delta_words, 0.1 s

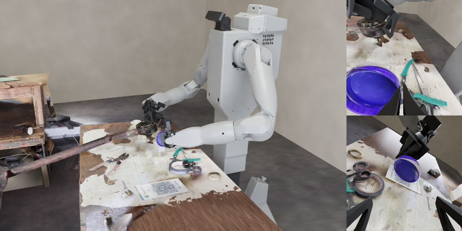R -92 723 1827, 33 23 -92, -77 -49 -40, 90. L -15 743 1689, 0 33 94, 99 -16 6, 4. Camera 948, 0 34 94, 100 0 0

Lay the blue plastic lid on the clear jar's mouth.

R right 1 up 1 near 3 tipnear 2 tipright 1 open 1 L right 3 up 20 away 33 tipaway 12 ccw 7 tipright 6 close 4
